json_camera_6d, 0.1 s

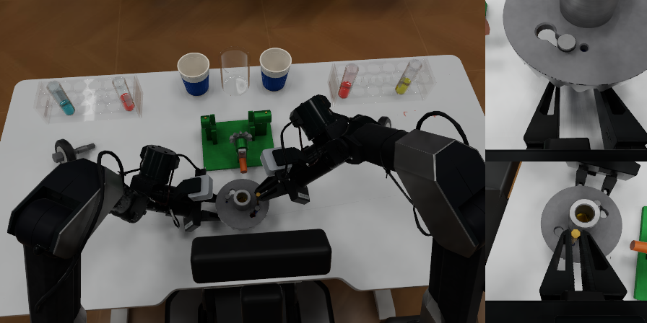R 38 62 761, -74 50 45, -29 -84 46, 8. L -41 104 845, 87 22 44, 1 88 -47, 28. Camera 819, -1 -47 -88
{"right": {"position": [0.038, 0.062, 0.761], "rotation": [-0.607, -0.215, -0.765, -0.288, -0.838, 0.463], "gripper": 0.008}, "left": {"position": [-0.041, 0.104, 0.845], "rotation": [0.493, -0.413, -0.765, 0.015, 0.884, -0.468], "gripper": 0.028}}

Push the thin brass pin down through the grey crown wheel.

{"right": {"position": [0.038, 0.064, 0.765], "rotation": [-0.608, -0.217, -0.763, -0.287, -0.837, 0.467], "gripper": 0.000}, "left": {"position": [-0.041, 0.104, 0.845], "rotation": [0.493, -0.414, -0.765, 0.015, 0.883, -0.469], "gripper": 0.000}}
